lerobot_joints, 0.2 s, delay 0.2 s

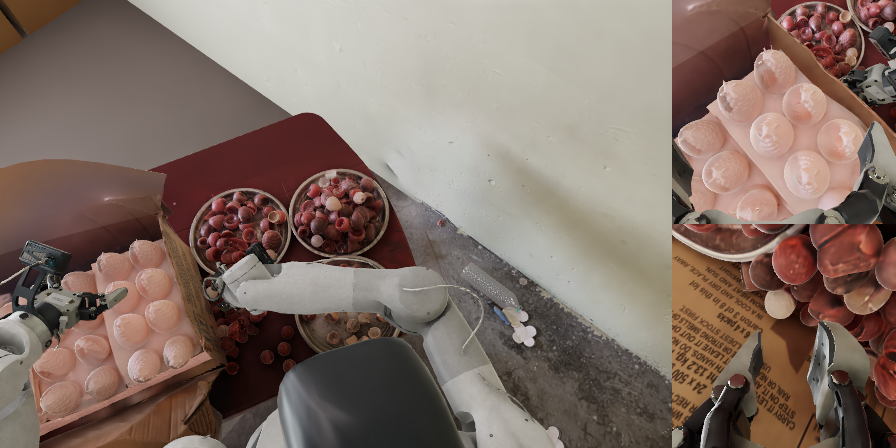R joints -9 -105 -7 -65 135 36 -48, 396 270 79, 25 44 -86, -70 -53 -47, 35. L joints 128 -29 -162 -118 -7 -19 -76, 360 439 342, 75 -30 -58, -39 -92 -2, 126. Camera 43 17 1169, 42 -3 -91, -9 -100 -1
{"right_j1.pos": -8.6, "right_j2.pos": -104.8, "right_j3.pos": -6.9, "right_j4.pos": -64.9, "right_j5.pos": 134.8, "right_j6.pos": 36.2, "right_j7.pos": -47.5, "right_grip.pos": 28, "left_j1.pos": 127.9, "left_j2.pos": -29.5, "left_j3.pos": -162.3, "left_j4.pos": -118.2, "left_j5.pos": -7.3, "left_j6.pos": -18.6, "left_j7.pos": -75.6, "left_grip.pos": 100}

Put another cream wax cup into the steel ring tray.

{"right_j1.pos": -9.4, "right_j2.pos": -106.9, "right_j3.pos": -6.4, "right_j4.pos": -61.8, "right_j5.pos": 133.4, "right_j6.pos": 36.6, "right_j7.pos": -46.9, "right_grip.pos": 27, "left_j1.pos": 127.9, "left_j2.pos": -29.5, "left_j3.pos": -162.3, "left_j4.pos": -118.2, "left_j5.pos": -7.3, "left_j6.pos": -18.6, "left_j7.pos": -75.6, "left_grip.pos": 100}
